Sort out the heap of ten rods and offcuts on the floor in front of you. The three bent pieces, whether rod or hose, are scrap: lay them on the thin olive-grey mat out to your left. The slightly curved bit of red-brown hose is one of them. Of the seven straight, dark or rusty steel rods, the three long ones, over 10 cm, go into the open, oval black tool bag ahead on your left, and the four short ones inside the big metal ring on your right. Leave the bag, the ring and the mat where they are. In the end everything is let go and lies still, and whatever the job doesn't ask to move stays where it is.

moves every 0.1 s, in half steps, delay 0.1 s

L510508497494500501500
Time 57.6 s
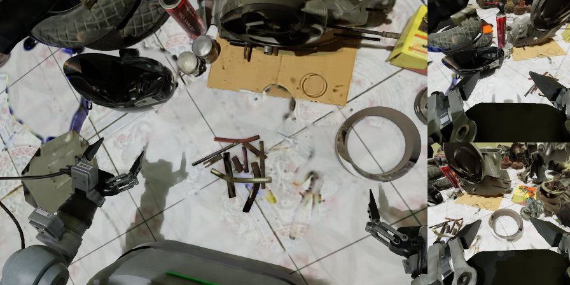C576 R544663237489558581599500513102e544571098 L406664256521560577596504471102e365587117

L519514493490498503500
L543524488483496507491
L562536481473496508491e511544535
L586546477465494507483e526568553
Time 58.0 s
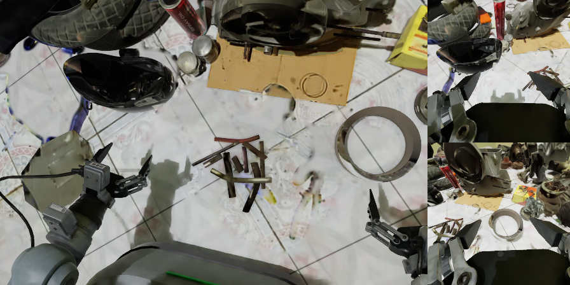C576 R544663237489558581599500513102e544571098 L412672252515572568596505473095e365593123

L597554475459496508488
L611558471461512508481
L604568462462536516487e345552804
L595570456468556517484e381518799
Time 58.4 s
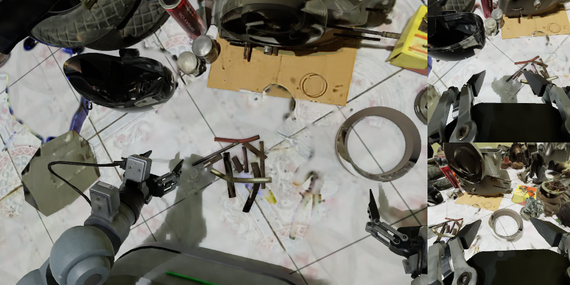C576 R544663237489558581599500513102e544571098 L432681246516587548595499470074e354603151

L573566463477568520490e418486779
L546546485494566513489
L551530488499564504493
L536528485499562504491e490448653
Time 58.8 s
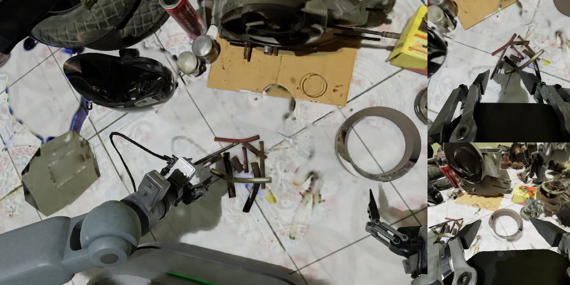C576 R544663237489558581599500513102e544571098 L446692239527592527571500430061e341600195

L531522493502562502494e500446639
L527520494504562499492
L525520490502562500495
L521520493502560500493
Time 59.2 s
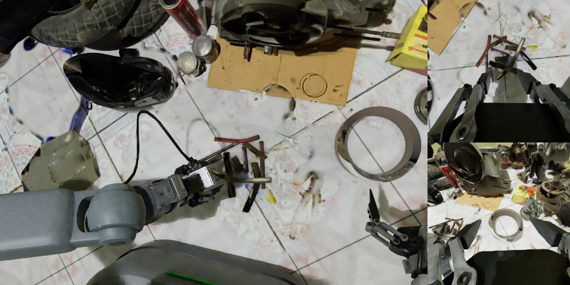C576 R544663237489558581599500513102e544571098 L453695235537592513534500406053e342591219

L522518497502558498495e532452594
L520520497502550498495e539458587
L518524501504546497500
L518530497502536498500
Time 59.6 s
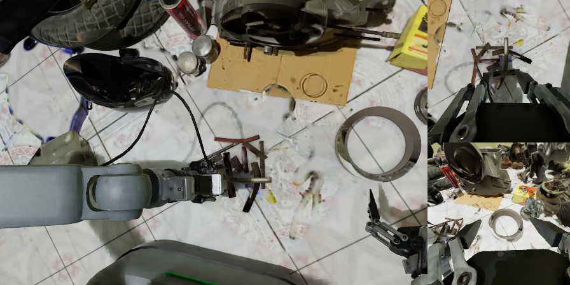C576 R544663237489558581599500513102e544571098 L459699233543590498496500400047e349585234

L516532502500526500500
L510528502500514502500
L509522505
L502512502e514496512
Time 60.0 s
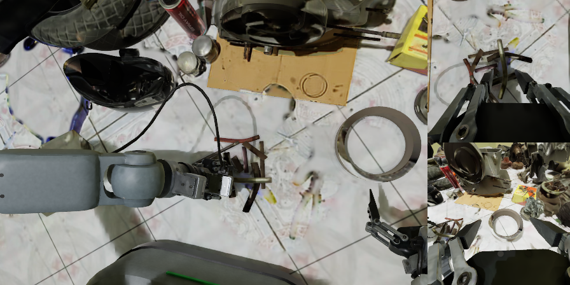C576 R544663237489558581599500513102e544571098 L462704233542591494485500401047e355584239

L500506498e508494511
hold
hold
hold
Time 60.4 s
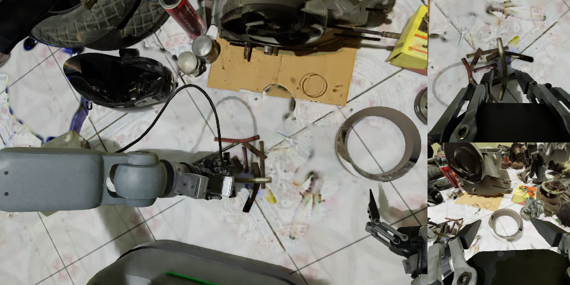C576 R544663237489558581599500513102e544571098 L461705233542591493484500401047e357585240

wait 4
L507516503
L513532504500498498500
L512540498
L509538495
L510528497
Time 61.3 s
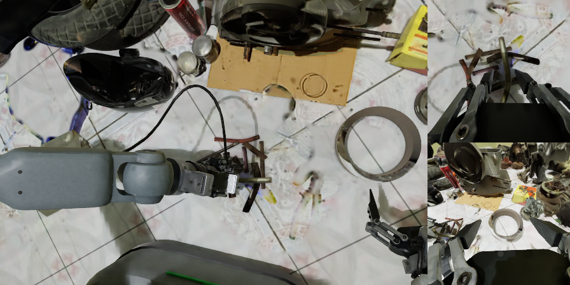C576 R544663237489558581599500513102e544571098 L464711234543590494485500401047e360587240

L508522497
L502512498500500502460e511502506
L500506498500500500460e507498507
L498500498500502500464
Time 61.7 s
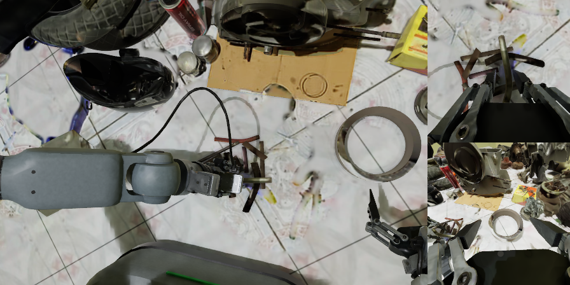C576 R544663237489558581599500513102e544571098 L466714233543590494485500401026e362589240

L498500500500500500475
L498500500500500500475
L500500500500500500475
L500492500
L500482498
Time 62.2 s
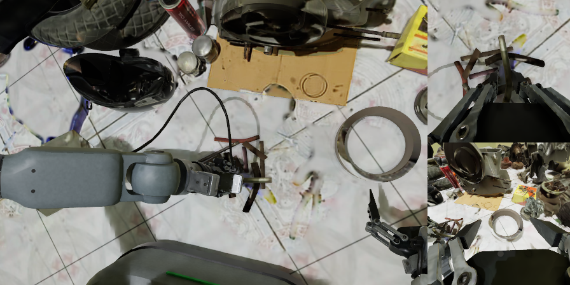C576 R544663237489558581599500513102e544571098 L465713233543590494485500401026e362588241

L500464500
L502450502
L504446501
L504448499
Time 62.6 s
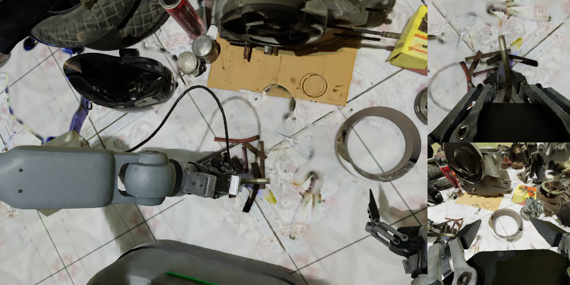C576 R544663237489558581599500513102e544571098 L465705233542590494485500401026e359585242

L504468499
L504486501e501488510
Le505494507
hold
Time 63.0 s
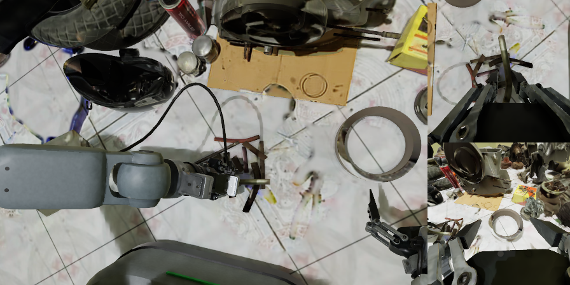C576 R544663237489558581599500513102e544571098 L465702234543590494485500401026e358583243

hold
hold
R494504501498500500500 L488498498500498500490
R488508502496500499500 L473496498
R479512505492498499495 L441494501500492500490
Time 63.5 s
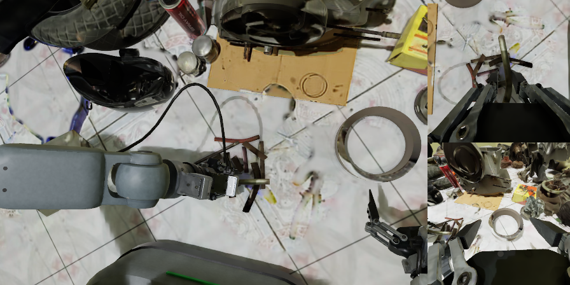C576 R544664236490560579599500513102e545572099 L463701233543590494486500401026e355581242

R471514506490498499495 L421490500500488500490
R461520510486498498491 L393490500500484500490
R449526512481496497494 L384490493498484498490
R440530517477494497489 L367496491498482500490
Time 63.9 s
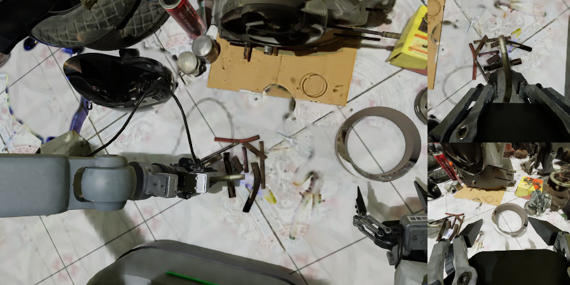C576 R537669237490569572599500514093e546576103 L443699235544590499497501400026e341574234

R434532518475494498491 L368498493498480500490
R428534519475496496486 L365500492498480500490
R424536519473496496491 L366502494500482500490
R420538522475492498486e537550587 L364502494500482500490
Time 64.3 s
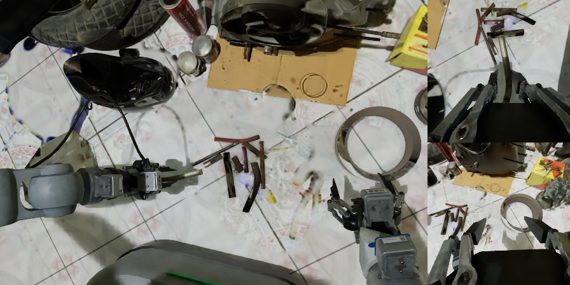C576 R524678239491583556599500516078e551584114 L417698235544589505510501401026e325563221

R423538524477490497490e607508638 L362504494498480500490e448452421
R429544515479482493486 L360506498498480500490e456454424
R431544510481476493490 L361504500500480500490
R425544511485470496485e556498643 L359504503500480502490
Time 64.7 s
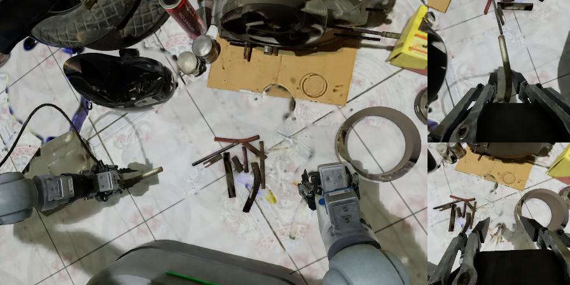C576 R508686242487590542597502525063e564589138 L390698234545589511523500403026e316553208

R432542516491466493490e541496638 L356506499500480502490
R435540514495462495486 L356506497500480502490
R435538514498460498490 L352506496498480502490
R441536509500460500487 L352506498498480502490
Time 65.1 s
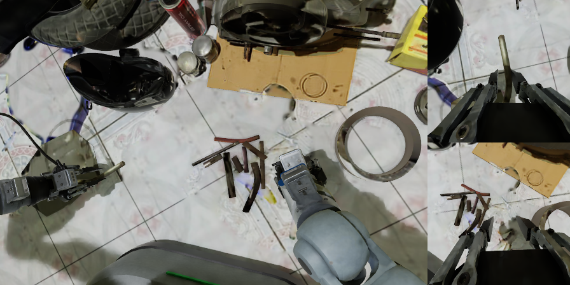C576 R494693245479592534587501550046e569589160 L364698235544588517537500407026e313546201

R449532510502462500492 L352506500498480502490
R456528506504464501490e504490568 L354512495498480502490
R459524508505466503494e506484570 L354518497501480504490
R469524507505468503492 L364528494501484504490
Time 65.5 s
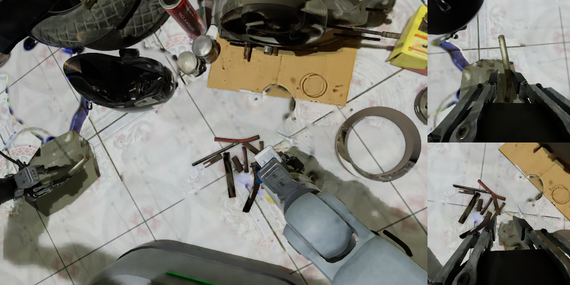C576 R483699246469591529571501571034e569590172 L337700236541588524550500413026e312546199

R469526509503472504495 L378534494498486502490
R473528506502480502495 L410548493499490504490e511558504
R477530509502486502500 L434560494499494504490e514568500
R485526506500492500500e489502534 L469554495
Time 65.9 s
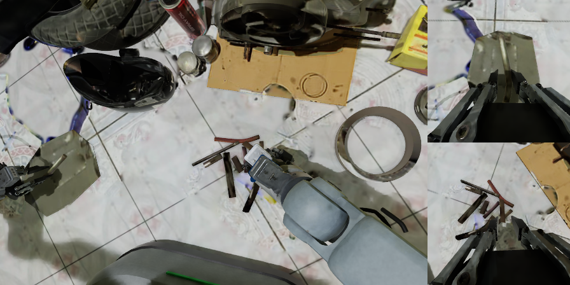C576 R477704248463589526559501581028e567590181 L320708235539588527557500417026e314554201

R493522507500496500500e493500531 L479546497
R495516507 L486530498
R496514503 L493520497
R496506501 L494508499
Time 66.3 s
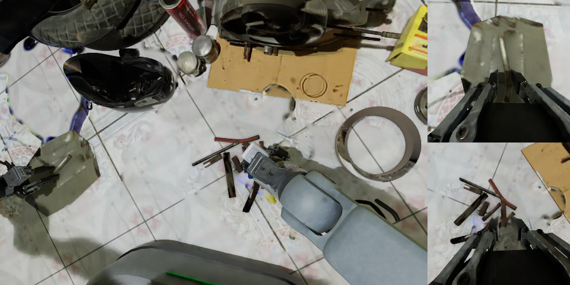C576 R475707249462589525557501582028e566590184 L319715235539588527557500418026e317563202

L496504499
hold
hold
hold
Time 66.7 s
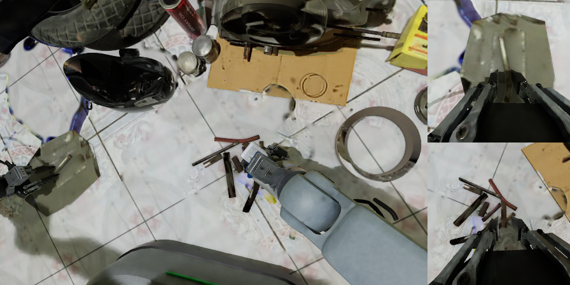C576 R475707249462589525557501582028e565592185 L318716235538588527557500418026e317563202

hold
R493518505500502500500 L500500498500500500514
R487536510500506498500 L500500498500500500512
R485540510 L500500498500500500510
R489536508
R495528509 L498486498
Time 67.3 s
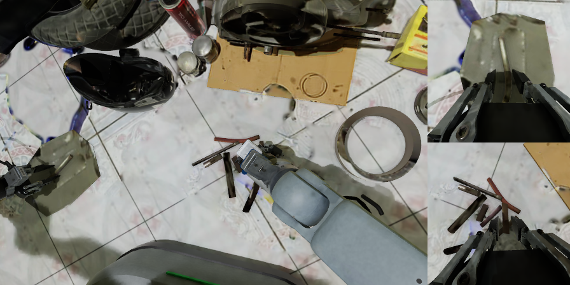C576 R472713251463589526559501581028e561595187 L318716235539588527557500418036e316562202

R497524505e489504520 L498472498
R500514500500500500473e497496519 L498446502
R502504502500500500473 L505430505
R502500502500500500483 L507436509
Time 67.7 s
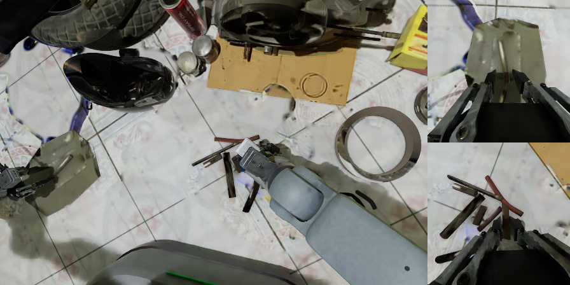C576 R471716252463589526559501581014e559596189 L316705234538589526557500418036e314554200

R504500501500500500487 L511452508
R502492500500500500487 L511476506
R504484499500500498487 L505492505
R502464502e518478510 L505500503
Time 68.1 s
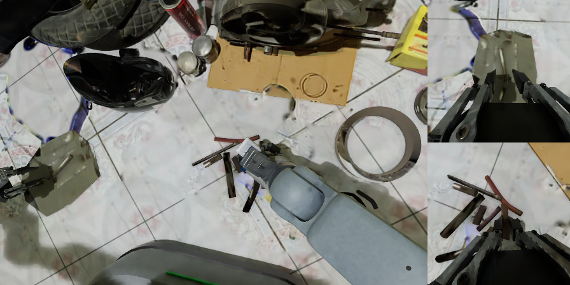C576 R472715251464590526559501581014e560594190 L317701234538588527557500418036e312548198

R499450504e524472511 L503498504e499500490
R499446504 L503498504e499500490
R496450499
R496468501
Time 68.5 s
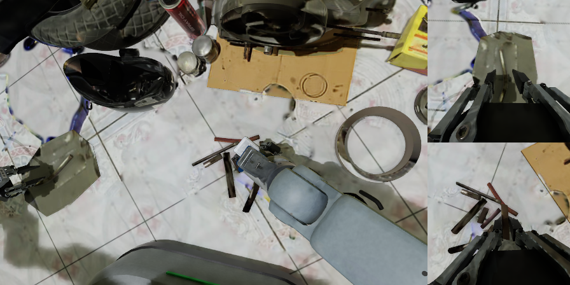C576 R472706251464590525559501581014e563591190 L318701235539588527557500418036e312548197

R499484504
R502496502
hold
hold
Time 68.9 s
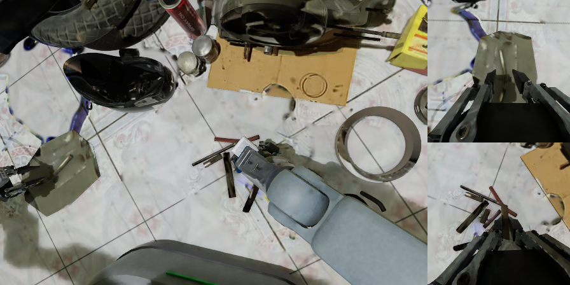C576 R471705251464590526559501581014e565590190 L318701235539588527557500418036e312548197

hold
R509498503 L512500500500498502500
R514496502500502500490 L524500498498496502500
R527492502500504500490 L558500497498492500500
R533486501 L579500500498490502500
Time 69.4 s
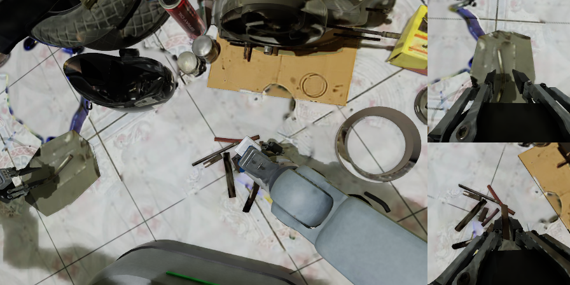C576 R476704252464590526560500580014e567587189 L323701234534590527561501420036e311545196

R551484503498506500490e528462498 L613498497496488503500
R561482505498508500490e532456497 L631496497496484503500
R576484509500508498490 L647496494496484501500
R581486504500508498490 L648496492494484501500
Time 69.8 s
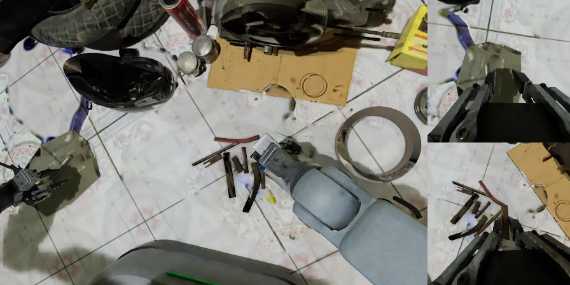C576 R487701253466590527564501577014e572581187 L342702232527592527568502427036e311544196

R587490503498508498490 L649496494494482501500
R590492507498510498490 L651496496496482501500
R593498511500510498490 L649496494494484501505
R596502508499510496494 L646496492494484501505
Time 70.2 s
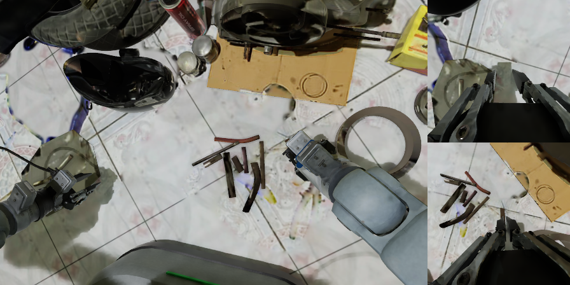C576 R507699254469591528569501572000e578572182 L372702230519595526578501438039e314554198

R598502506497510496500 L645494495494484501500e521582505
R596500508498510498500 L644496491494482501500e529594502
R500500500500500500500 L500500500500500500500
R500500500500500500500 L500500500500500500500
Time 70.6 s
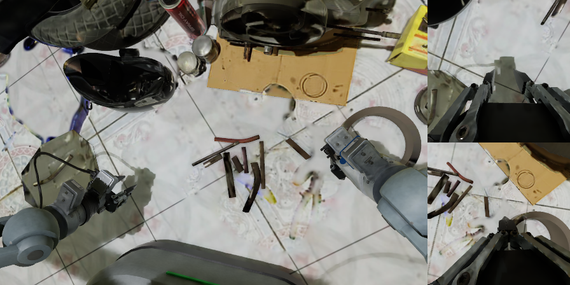C576 R520699255473592529573499569000e580569179 L393701229521595525581497442041e316564200

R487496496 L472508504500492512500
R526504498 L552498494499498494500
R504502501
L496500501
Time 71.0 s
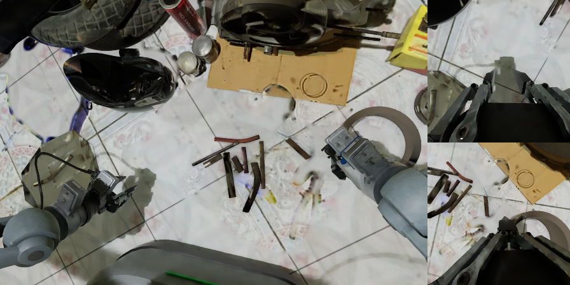C576 R518699254471591529572501569000e580568179 L389702230515596525583502444041e316564200

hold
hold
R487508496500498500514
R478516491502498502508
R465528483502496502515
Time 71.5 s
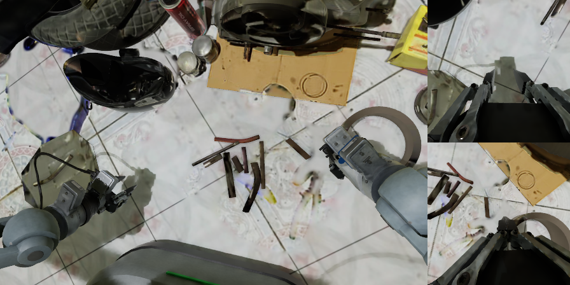C576 R516700255470591530572501570009e580570179 L389702230515596526583502445041e316564199

R458538474500496502509
R452538475500496502516
R458538476502496502511
R471528480502496500511
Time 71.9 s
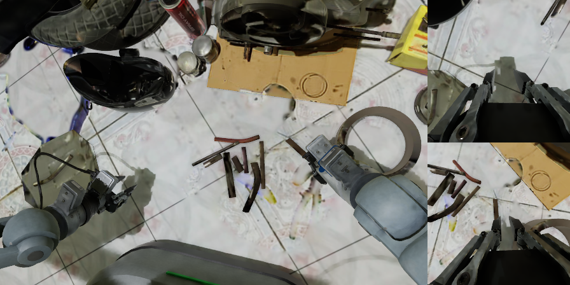C576 R507706251468590530570501572024e577575181 L389702230515596526583502445041e316564199

R481520483500498500506
R493510493
R499506496
R502504498
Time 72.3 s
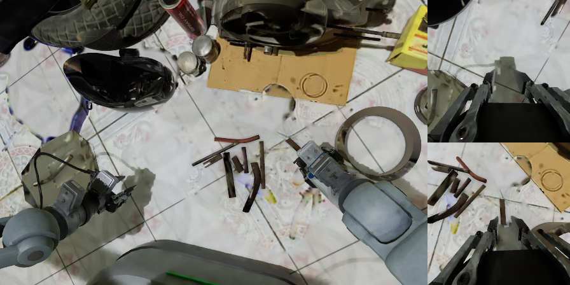C576 R505708249468590530569501572030e576577181 L389702230515596526583502445041e316564199

R499502496
R499502496
R499502496
hold
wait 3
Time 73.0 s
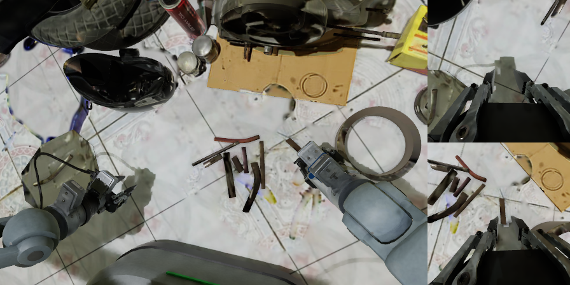C576 R505709249468590530569501572030e575578181 L389702230515596526583502445041e316564199

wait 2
R496516503
R493530505
R493534505
R495532507
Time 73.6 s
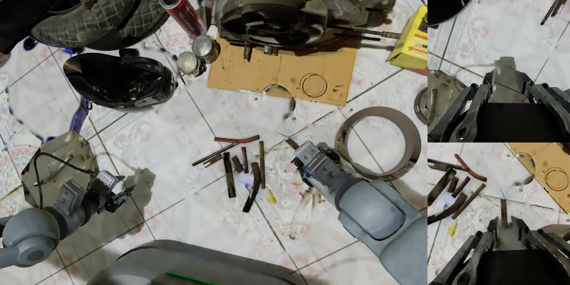C576 R503713250467590530569501572030e574580183 L389702230515596526583502445041e316564199

R497524509
R497520507
R502512502500500500471
R502506500500500500471
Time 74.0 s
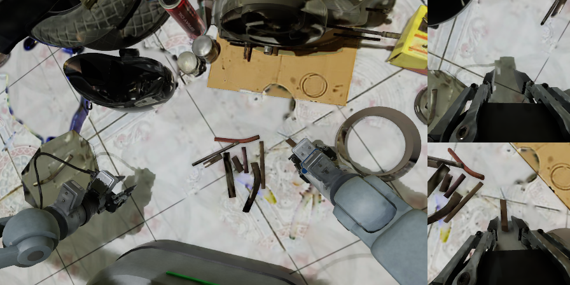C576 R502716251467589530569501572020e572583184 L389702230515596526583502445041e316564199

R504502499500500498481
R504502499500500498488
R502502500500500500488
R502502500498500500488
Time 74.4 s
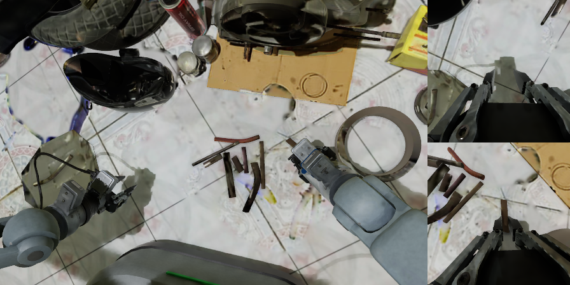C576 R502716251467589531569500572014e572583184 L389702230515596526583502445041e316564199

R504494499
R504484499
R502464500
R500450502
